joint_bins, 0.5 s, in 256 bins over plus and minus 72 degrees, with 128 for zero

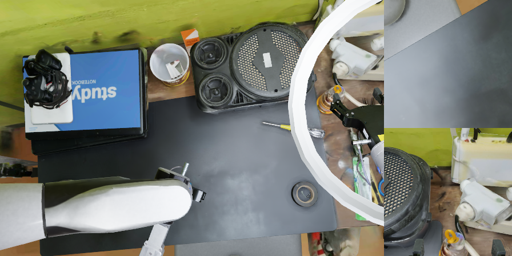R joints -7 20 1 -125 29 62 -11, 462 -239 193, 80 10 -60, 12 -99 -1, 69. L joints -78 37 115 -110 39 -25 -61, 275 118 45, 0 0 -100, 36 93 0, 5. Camera 301 0 856, 15 13 -98, 1 -99 -13

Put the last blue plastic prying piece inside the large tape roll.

128 128 128 128 128 128 128 255 121 166 133 116 137 119 138 2
